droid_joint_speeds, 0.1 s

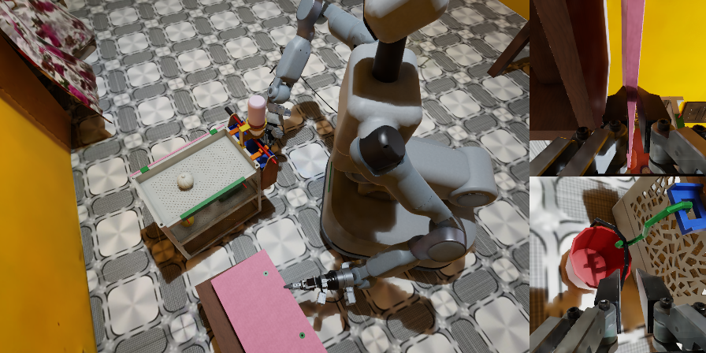R joints 14 39 -103 96 4 16 -3, 351 -84 179, 10 70 -71, 75 41 52, 15. L joints 115 -72 -41 -75 -122 6 61, 166 500 210, 95 30 -1, 1 1 100, 8. Camera 208 707 1366, 9 -49 -87, -98 -18 0

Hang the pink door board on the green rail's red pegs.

[0.00, 0.00, 0.00, 0.00, 0.00, 0.00, 0.00, 0.85, -0.03, 0.07, 0.10, 0.05, -0.06, -0.04, 0.04, 1.00]
